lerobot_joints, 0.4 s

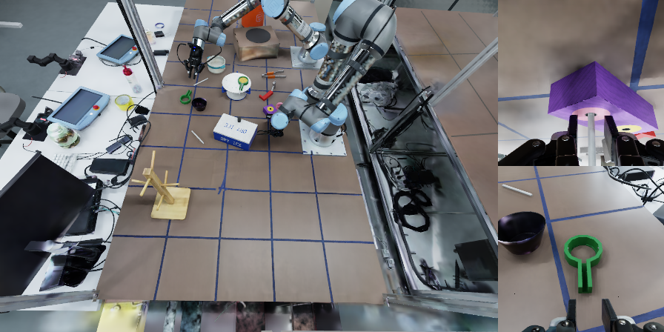R joints 92 -37 71 -144 -41 -65, 804 -11 74, 19 76 -62, 97 -24 0, 27. L joints -48 -82 -145 -81 64 -28, 264 275 57, -12 -70 -70, 99 -17 0, 28. Camera 467 1124 1014, -4 -47 -88, -100 -2 5
{"right_j1.pos": 91.7, "right_j2.pos": -37.5, "right_j3.pos": 71.1, "right_j4.pos": -144.4, "right_j5.pos": -41.0, "right_j6.pos": -65.3, "right_grip.pos": 31, "left_j1.pos": -48.3, "left_j2.pos": -81.8, "left_j3.pos": -145.5, "left_j4.pos": -81.2, "left_j5.pos": 64.3, "left_j6.pos": -28.3, "left_grip.pos": 32}

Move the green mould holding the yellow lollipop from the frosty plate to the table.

{"right_j1.pos": 91.7, "right_j2.pos": -37.5, "right_j3.pos": 71.1, "right_j4.pos": -144.4, "right_j5.pos": -41.0, "right_j6.pos": -65.3, "right_grip.pos": 30, "left_j1.pos": -46.2, "left_j2.pos": -82.3, "left_j3.pos": -143.7, "left_j4.pos": -83.1, "left_j5.pos": 65.7, "left_j6.pos": -26.4, "left_grip.pos": 32}
